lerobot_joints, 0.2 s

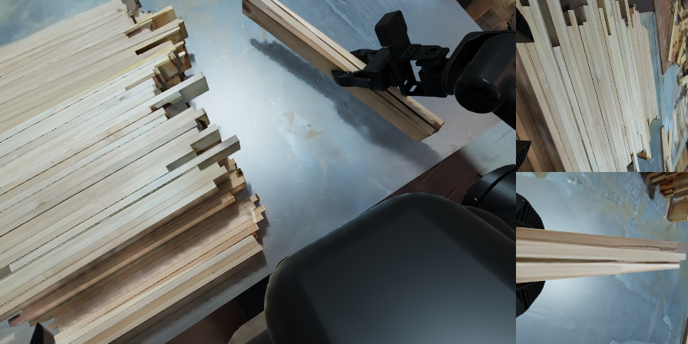R joints 33 -54 -27 -131 -58 51 2, 409 -359 101, 69 24 -68, 33 -95 0, 46. L joints 49 28 84 -149 49 61 -53, 263 425 271, 74 -35 -57, -41 -91 2, 94. Camera 161 44 787, 19 -12 -97, -54 -84 0
{"right_j1.pos": 32.5, "right_j2.pos": -53.6, "right_j3.pos": -27.1, "right_j4.pos": -131.0, "right_j5.pos": -58.4, "right_j6.pos": 51.0, "right_j7.pos": 1.5, "right_grip.pos": 49, "left_j1.pos": 49.1, "left_j2.pos": 27.8, "left_j3.pos": 83.9, "left_j4.pos": -148.6, "left_j5.pos": 49.0, "left_j6.pos": 60.8, "left_j7.pos": -53.4, "left_grip.pos": 100}

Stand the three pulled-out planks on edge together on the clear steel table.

{"right_j1.pos": 31.4, "right_j2.pos": -49.5, "right_j3.pos": -20.6, "right_j4.pos": -127.7, "right_j5.pos": -52.7, "right_j6.pos": 49.6, "right_j7.pos": 0.1, "right_grip.pos": 35, "left_j1.pos": 49.1, "left_j2.pos": 27.8, "left_j3.pos": 83.9, "left_j4.pos": -148.6, "left_j5.pos": 49.0, "left_j6.pos": 60.8, "left_j7.pos": -53.4, "left_grip.pos": 100}
